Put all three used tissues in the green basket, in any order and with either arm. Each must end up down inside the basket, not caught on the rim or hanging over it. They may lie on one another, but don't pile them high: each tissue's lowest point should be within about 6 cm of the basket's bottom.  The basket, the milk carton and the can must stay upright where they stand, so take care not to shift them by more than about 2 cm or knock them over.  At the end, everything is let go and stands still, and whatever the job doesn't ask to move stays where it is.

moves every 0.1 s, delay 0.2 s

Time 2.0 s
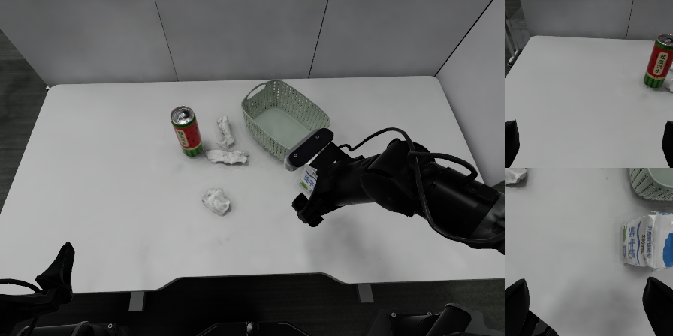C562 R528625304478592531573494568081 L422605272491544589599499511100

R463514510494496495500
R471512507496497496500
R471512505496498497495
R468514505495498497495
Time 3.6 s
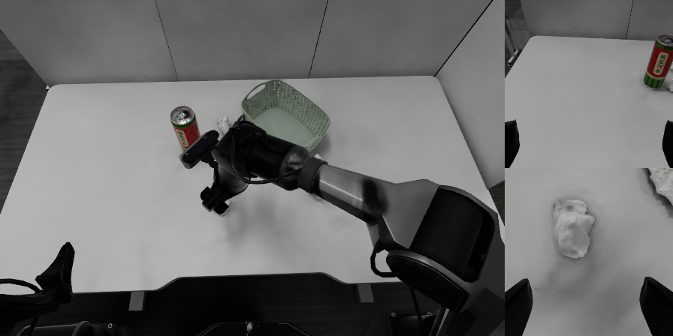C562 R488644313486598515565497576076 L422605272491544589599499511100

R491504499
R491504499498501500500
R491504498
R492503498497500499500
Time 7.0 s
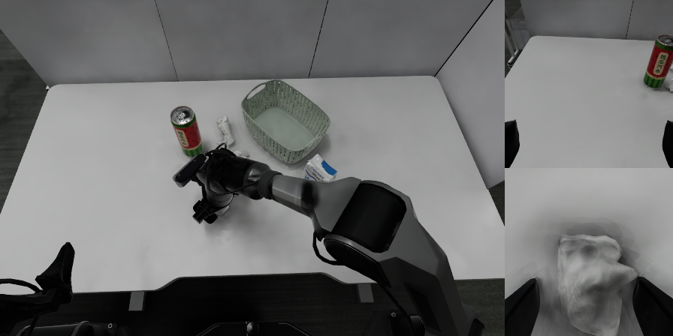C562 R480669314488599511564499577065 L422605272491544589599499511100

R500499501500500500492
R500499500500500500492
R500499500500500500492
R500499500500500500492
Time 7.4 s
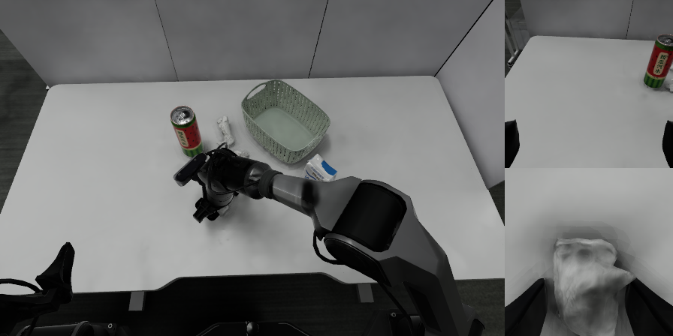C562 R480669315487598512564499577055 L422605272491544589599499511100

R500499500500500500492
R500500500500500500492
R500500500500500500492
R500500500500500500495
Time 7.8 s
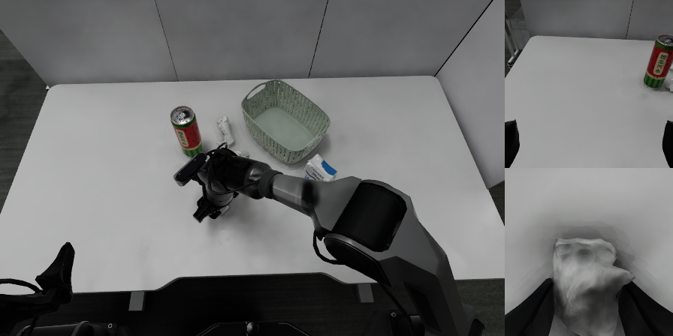C562 R480669315487598512564499577044 L422605272491544589599499511100

R500500500500500500495
R503489505500503501506
R506478511501506501500
R514462522501512502500
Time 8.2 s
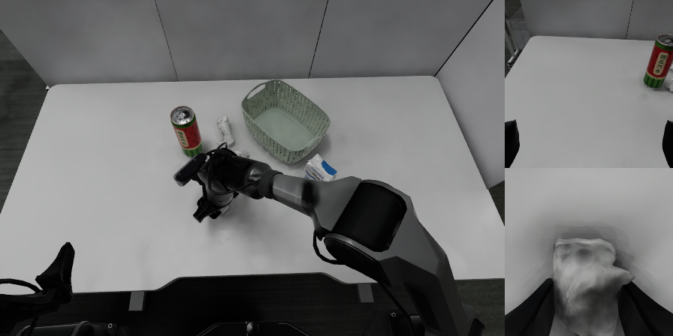C562 R480669315487598512564499577043 L422605272491544589599499511100

R520450530502517503500
R527446536502521504500
R531447539503523504500
R523465527502516502500
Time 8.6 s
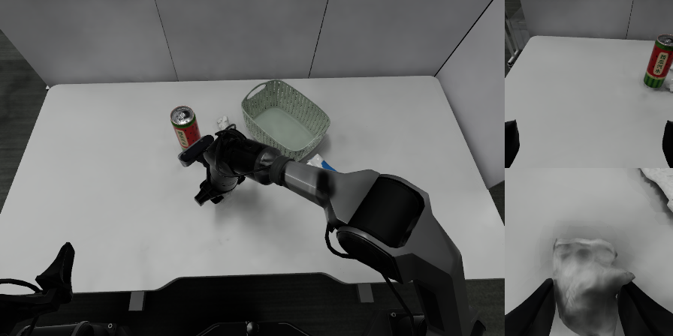C562 R483658322485598515573501569043 L422605272491544589599499511100

R513481514501509500500
R506493504500503499500
R502497499
R502498499
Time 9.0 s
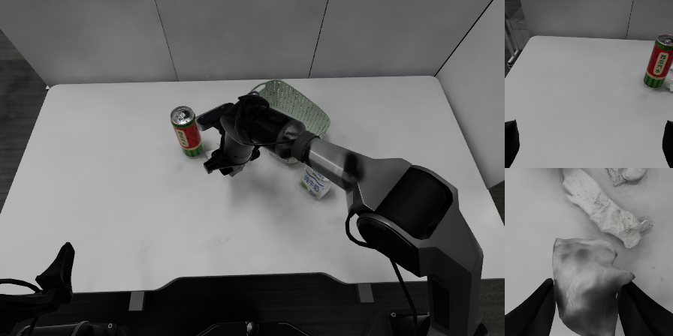C562 R489648331485597519583502555043 L422605272491544589599499511100

R501498499
R501498500
hold
hold
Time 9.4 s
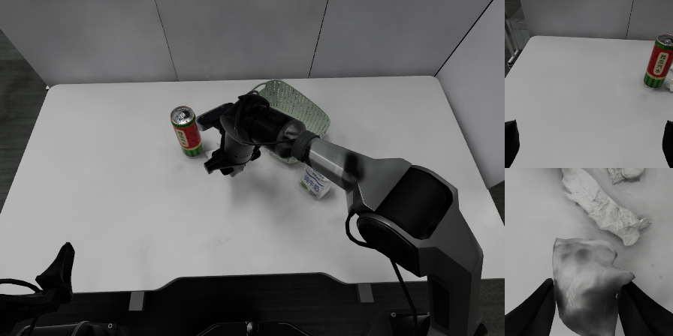C562 R490648331486597519583502555043 L422605272491544589599499511100

hold
hold
R509486513502506502500
R519473527503513504500
R525469535503516506500
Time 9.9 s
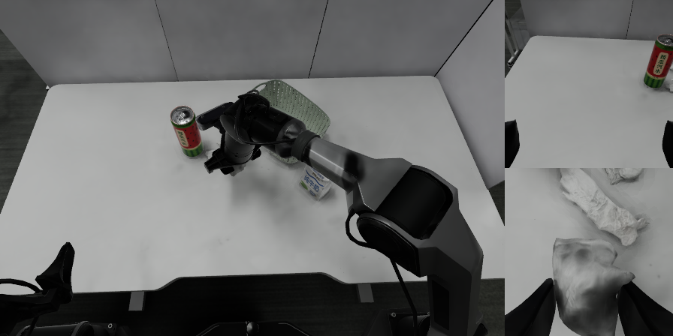C562 R490647331486597519584501555043 L422605272491544589599499511100

R529471538503518506500
R528477534502516505500
R527484533501516505500
R527489534501517505500
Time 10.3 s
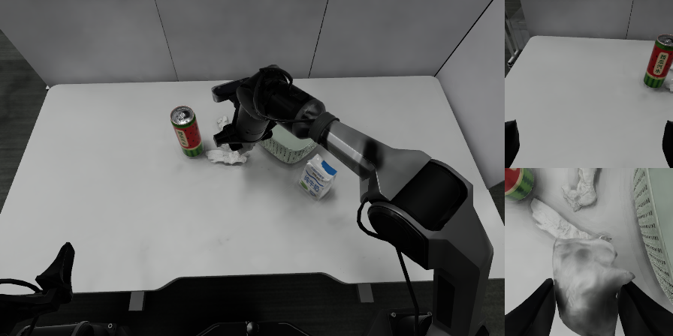C562 R495639340485596524590504543043 L422605272491544589599499511100

R526494531500516505500
R526503532499516504500
R526508533498516504500
R523511530498515504500
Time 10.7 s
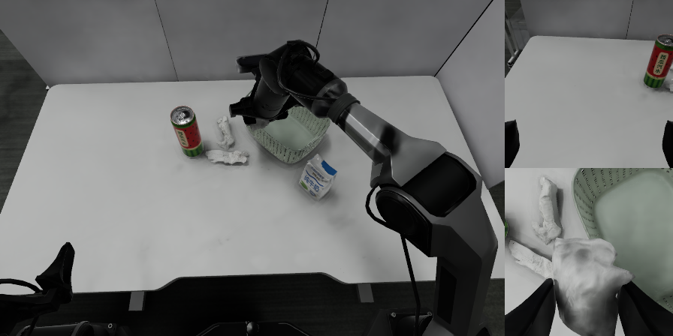C562 R504633353484594530597509524043 L422605272491544589599499511100

R521520529497515504500
R517528528496515504500
R515532527495515504500
R510539522494513504500
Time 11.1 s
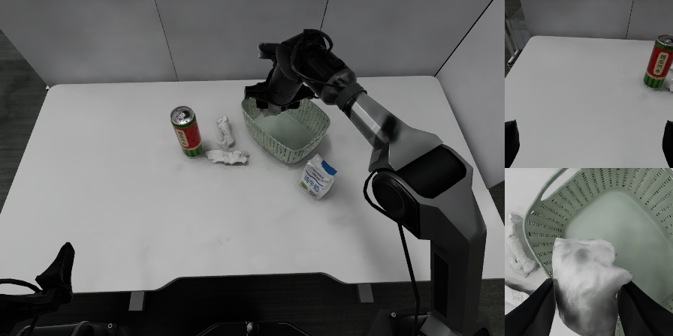C562 R512636363487594532599512507043 L422605272491544589599499511100

R505543517494511503500
R501541512494509502500
R499539510495508502500
R497537508496507502500
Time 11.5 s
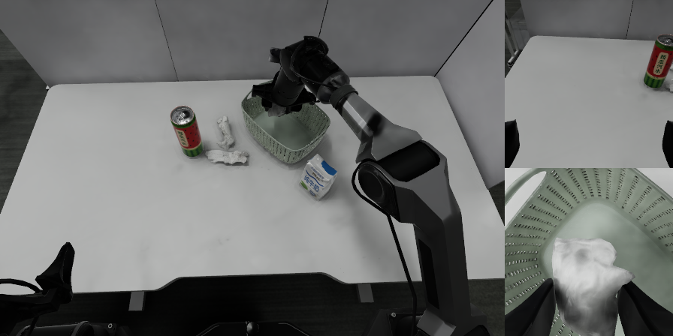C562 R515648370489595529599513492043 L422605272491544589599499511100

R498533506496506502500
R498529506497505502500
R498522505498504502500
R498517505499503502500
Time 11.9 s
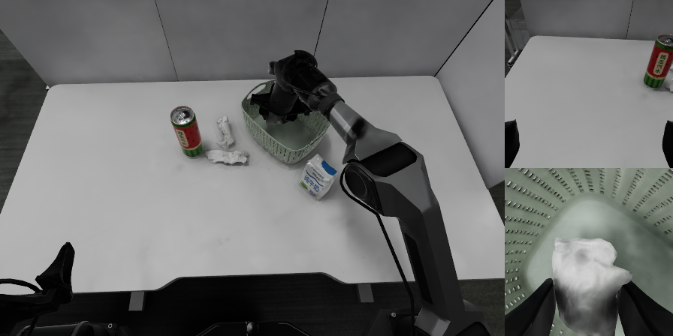C562 R515659372492596525598512485043 L422605272491544589599499511100

R498511504
R499508504
R499505504500501502520
R499504504500501502520
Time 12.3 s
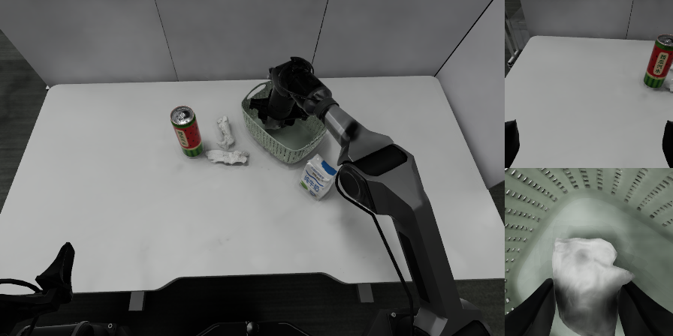C562 R514663372492597524598512482043 L422605272491544589599499511100

R499504503500501502512
R500505501
R500504501
R500504501
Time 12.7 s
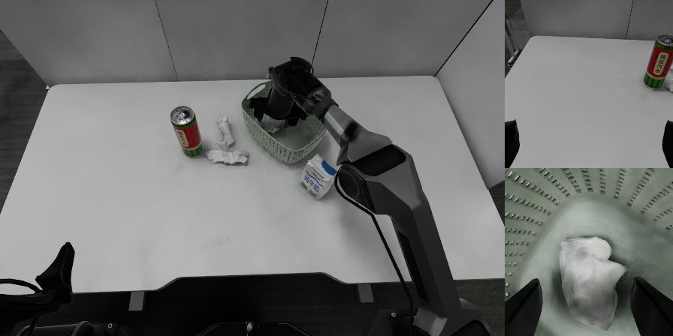C562 R514664373492597524598513482062 L422605272491544589599499511100

R502492498502498500500
R503479495504496500500
R506462490506494500500
R508449488508492500500
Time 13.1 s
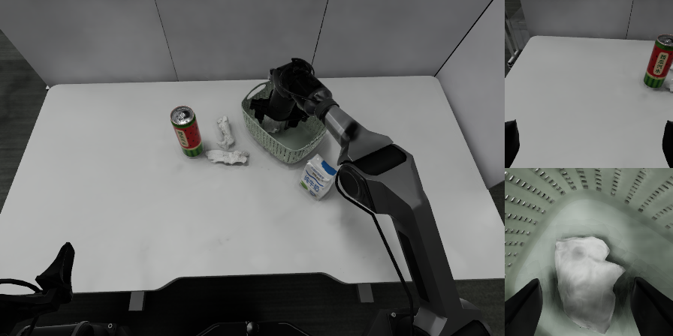C562 R515664372491597523597513482062 L422605272491544589599499511100

R512445483509490500500
R516447479509490500500
R520452475508491499500
R522455472508491499500
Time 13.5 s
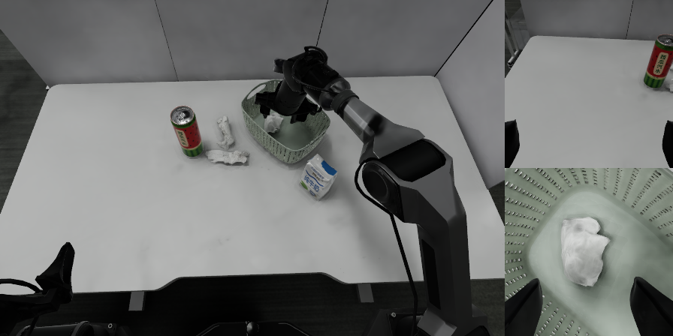C562 R518650367489595528598515490062 L422605272491544589599499511100

R515469481506494499500
R508483491504496499500
R502493499502498499500
R501497499
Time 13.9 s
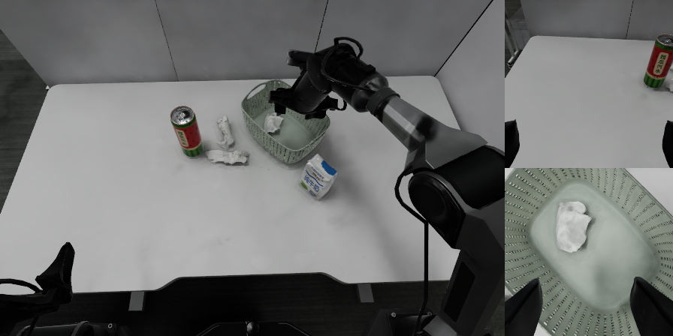C562 R524638360486593534599515498062 L422605272491544589599499511100

R501497500
R501497500
R501497500
R500497500
R501498500
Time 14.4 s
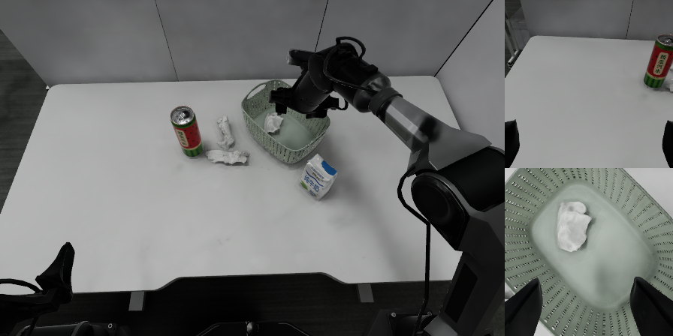C562 R524637360486593534599515499062 L422605272491544589599499511100

hold
hold
hold
hold
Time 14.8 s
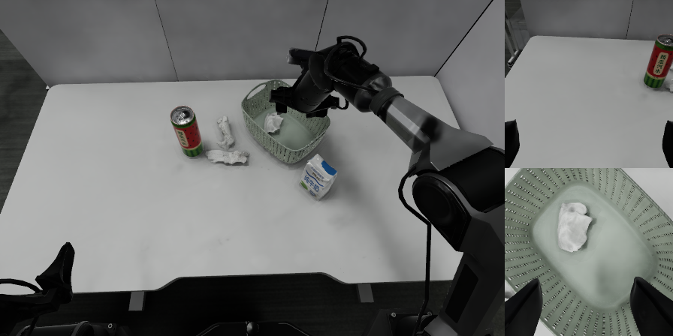C562 R524637360486593535599515499062 L422605272491544589599499511100

hold
R508493489501498499507 L503498510496503501500
R516486479502496499507 L507495520492507501500
R522480473504495499500 L509492528490510502500
R516484483504497500500 L508491522494508501500
R516485482504497500506 L509491524495507502494
R517486478504497500506 L510491529493508503494
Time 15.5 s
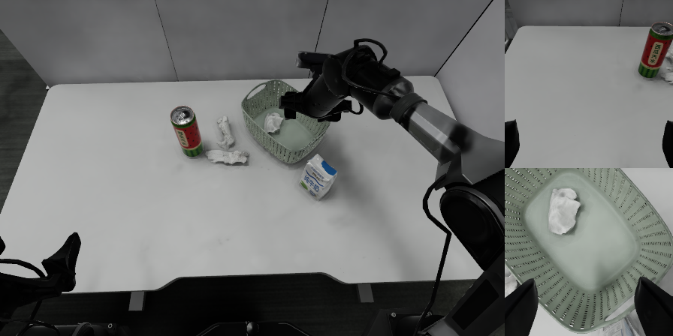C562 R529632353486592536599513504068 L424605277497552585600500504100

R522484471505497500500 L512491535492510504500
R516487479504498500500 L511491528494508502500
R516487479505498500507 L514493529495508502495
R518487476505498500507 L517493533494509502495
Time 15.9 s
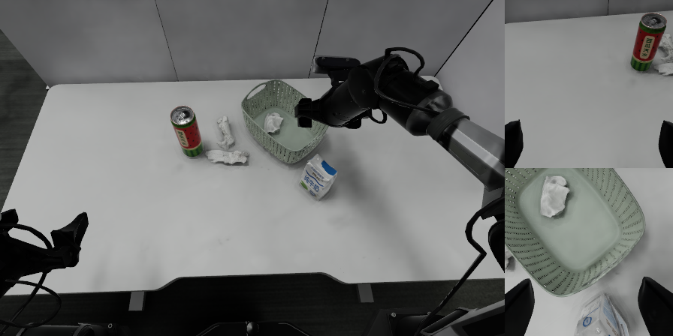C562 R536627345486591539599512508074 L426603286501560580600504496095

R522486471506497500500 L519493540493510503500
R517489479505498500500 L513494531495507503500
R517490478505498500507 L515495531496507503500
R518490474506499501507 L519497534496508504500
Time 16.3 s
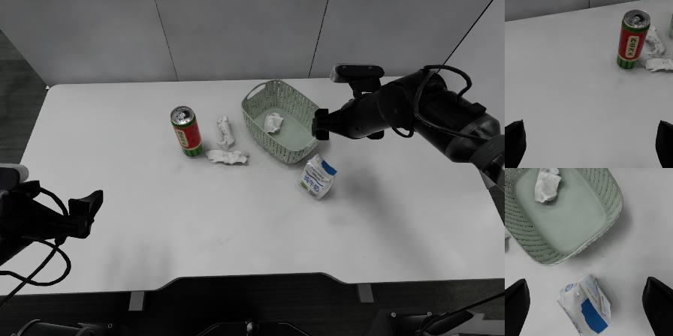C562 R542622336485589543599511511080 L431602296508567574599505485090

R521489469507498501500 L522497539495509504500
R515491477505499501500 L516497531497507503500
R514492477506499501507 L517498531497506503492
R516492473506500502507 L520500533497507503492
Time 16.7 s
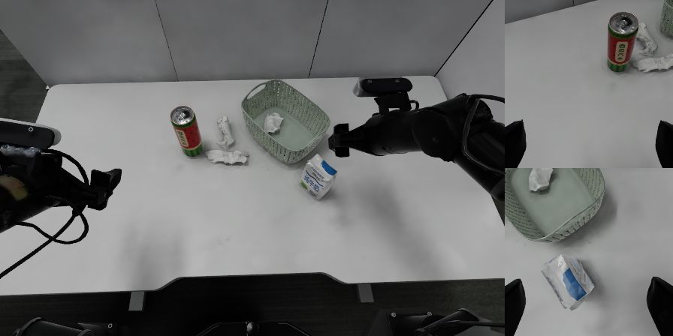C562 R549619327484586548598510514086 L436602306511573568597507476090

R519492468507500502500 L524501538496508503495
R514493476506500502500 L518500529497506503500
R513494475507500502507 L520501529497506502500
R514495472508500502507 L522503531497506502500
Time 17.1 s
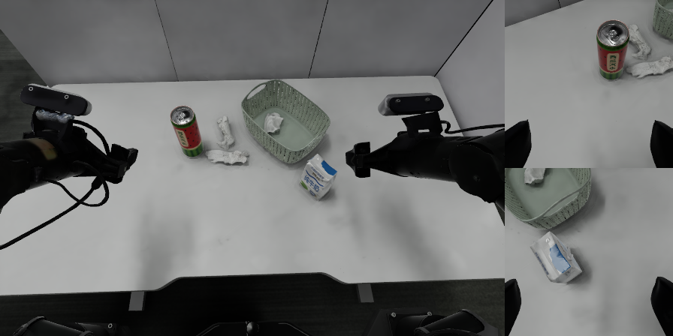C562 R556616318484583554598509516093 L442603316513577562595509469083

R517495466509501502500 L525505535497507503500
R512496475506501501500 L520504527497505503500
R512497474507501501500 L520505527498505502492
R513499470508501501500 L522506529497505502492
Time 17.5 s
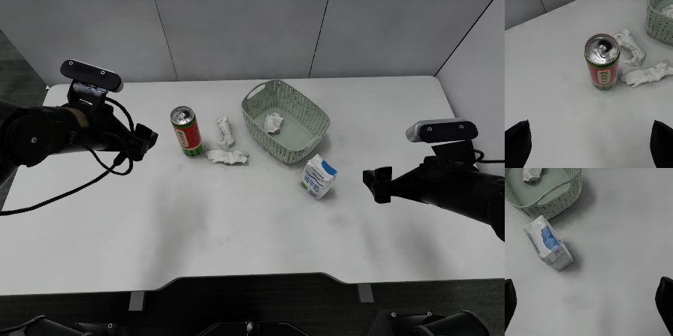C562 R562614308484577561598508517099 L448605326515580558592509463083

R516501462509501501500 L525509532496505502500
R511501471506501501500 L520507524497504502500
R509503470507501500500 L521509523497504502500
R510505466509502500500 L523510526497504502500
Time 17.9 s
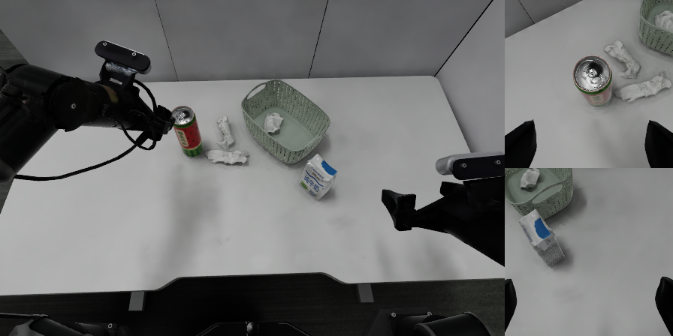C562 R567612300485570570599506516099 L454607335516582555591510459075

R513506460511503499500 L527512531496504502500
R510506471507502499500 L519510522497503501500
R509507475508503498500 L519512521497503501494
R508508475510504497500 L522514523496503500494
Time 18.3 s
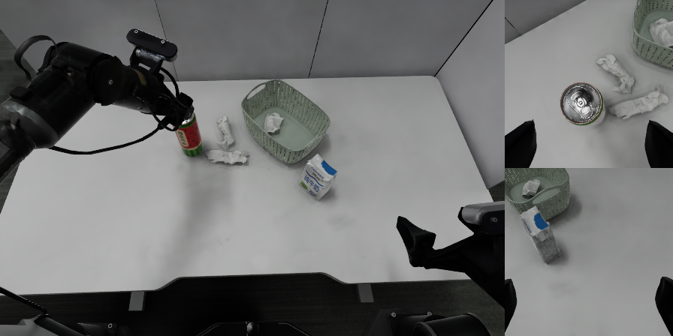C562 R571612288485560579599504516099 L461610344517583552589509455075

R508509471512504496500 L527517528496503500500
R502508478507501498500 L521514519496502500500
R499506489 L521517516495500499500
R498503496 L523521517493499497500
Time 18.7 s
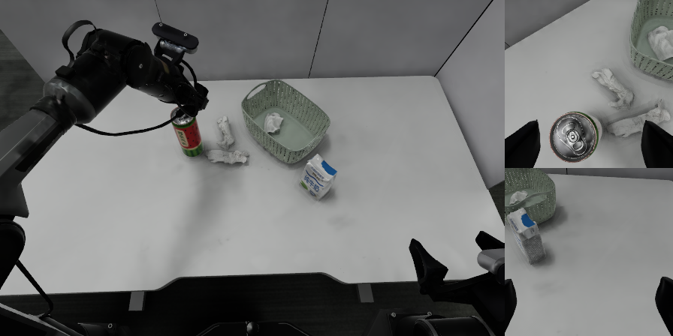C562 R575613279492548588599497510099 L468615354518585549587509452070

R498502499 L527525521492498496500
R498502499 L520520514493498497500
R497502499 L519523511492497496500
R498501499 L519525510491496495500
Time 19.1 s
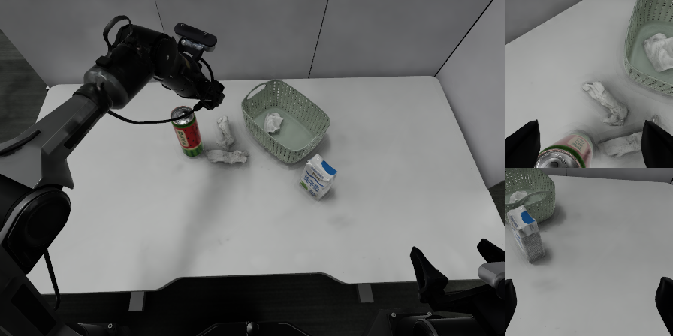C562 R575614277493546588599496510099 L475622361519588544588505452070

R498501499 L520527510491495495500
L516524506492495496500
L513520503492495496500
L512516502493496496500
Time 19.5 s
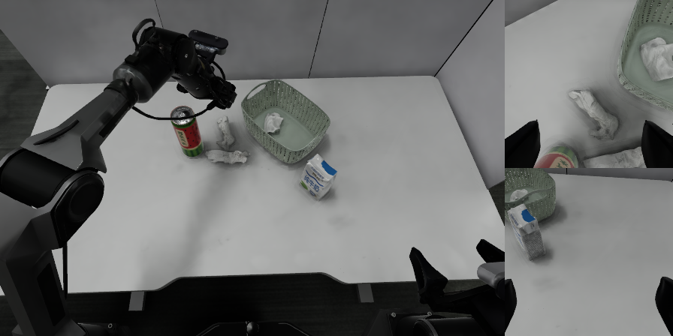C562 R575615277492547588599497510099 L479630365520590538590499456070

L510514501494496496500
L509513500494497496500
L507510500495497497500
L507509500496497497500
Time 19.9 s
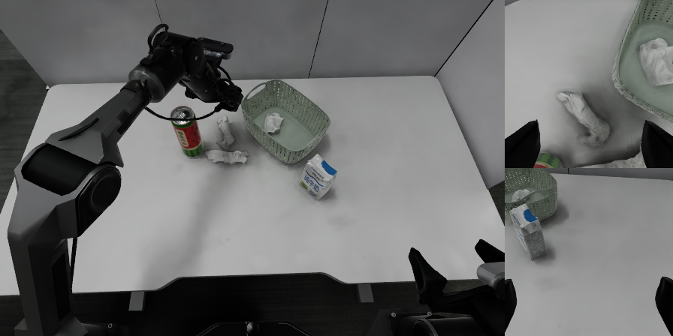C562 R575615277492547588599497511099 L482636366521592534591494460070

L505508500496497498500
L506508500496497498500
L506508500496498498500
L505505499497498498500
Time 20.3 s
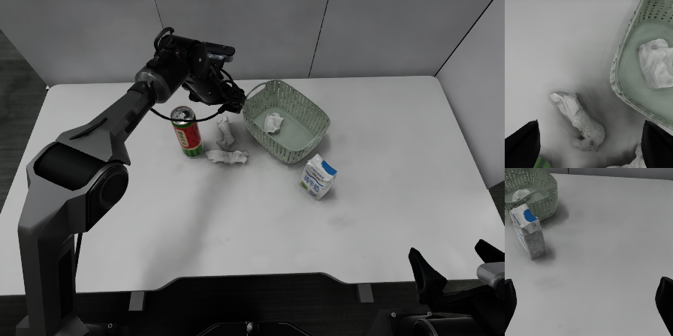C562 R575615277492547588599497511099 L484639367522592532592491463070

L504502498497499498500
L503500498
L502500498
L502501498
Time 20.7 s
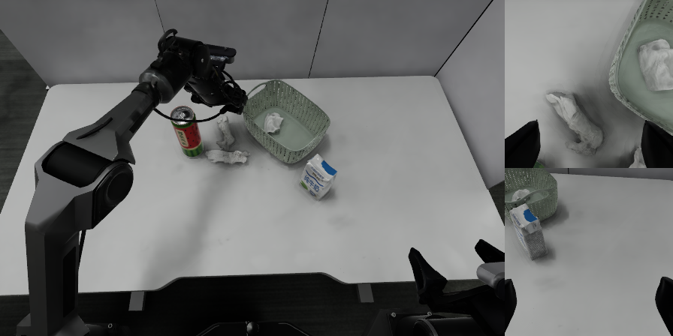C562 R575615277492547588599497511099 L484640368523593530593489464070

L501501498
L501501498
hold
hold
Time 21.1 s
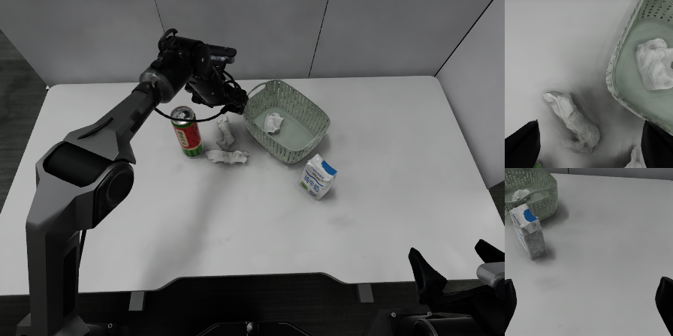C562 R575615277492547588599497511099 L485640367523593529593488464070

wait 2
L497504500500506505500
L494507500500511509500
L492515500499515512500
L490522500499517514500
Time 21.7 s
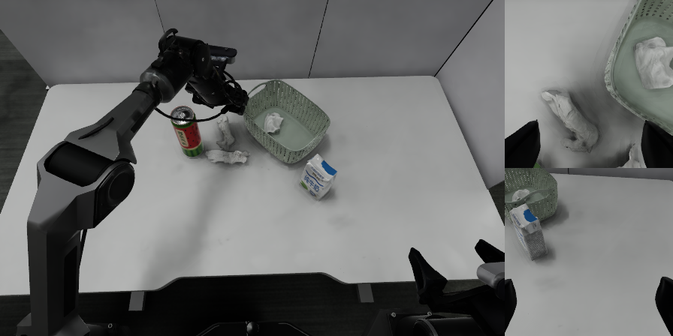C562 R575615277492547588599497511099 L485641367523593528592488463070

L492528500498512512495
L494531500497507509495
L497531501495500504500
L499530501494494500500
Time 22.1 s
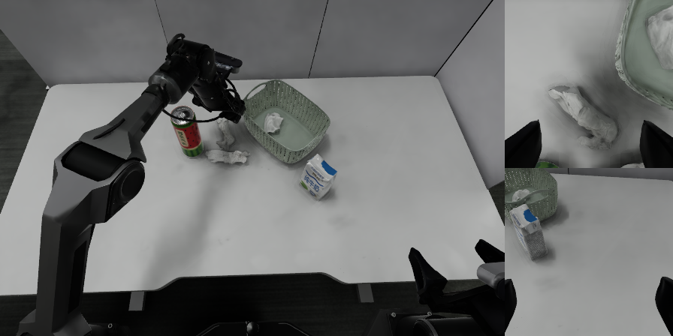C562 R575614277492547588599497511099 L483646367517596523587496451068

L499527501494490498500
L498524501493487497500
L499519501494487496500
L498515501495487496500
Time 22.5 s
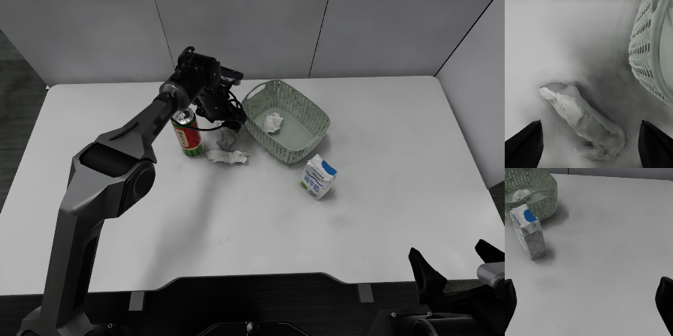C562 R575614277492547588599497511099 L483658366514598516590494456066

L498510501496489497500
L498508500496491497500
L498505501498494498500
L498503501499497499500
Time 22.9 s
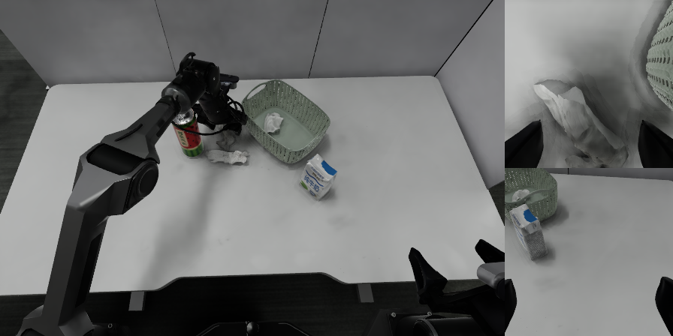C562 R575614277492547588599497511099 L483663367516598513594489469065

L499501501500499500495
L498501500500500500495
L498501500500500500492
L498500501500500500492
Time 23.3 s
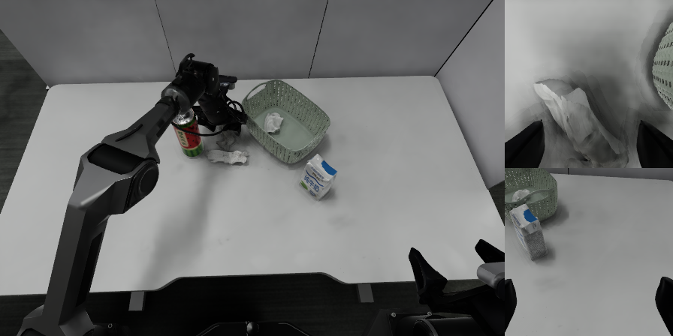C562 R575614277492547588599497511099 L483664367517598512595487472062

L499500500500500500492
L499500500500500500492
L499500500500500500492
L500500500500500500492
